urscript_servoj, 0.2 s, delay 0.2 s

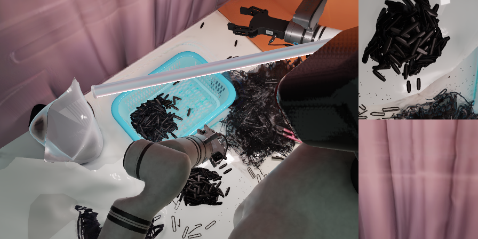R joints -12 120 -70 -74 -75 -47 80, 424 -317 147, 93 26 -26, 27 -96 -2, 62. L joints -24 -108 132 109 132 66 -318, 213 -45 99, 6 -58 -81, 97 -17 19, 13. Camera 68 206 789, 33 -28 -90, -66 -76 0
servoj([-0.2115, 2.0992, -1.2268, -1.2834, -1.3151, -0.8138, 1.3957]) # right
rq_move(0) # right
servoj([-0.4265, -1.8763, 2.2970, 1.8938, 2.3017, 1.1583, -5.5481]) # left
rq_move(200) # left

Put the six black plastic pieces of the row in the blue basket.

servoj([-0.3567, -1.9022, 2.3612, 1.7695, 2.2213, 1.1002, -5.4745]) # left
rq_move(203) # left
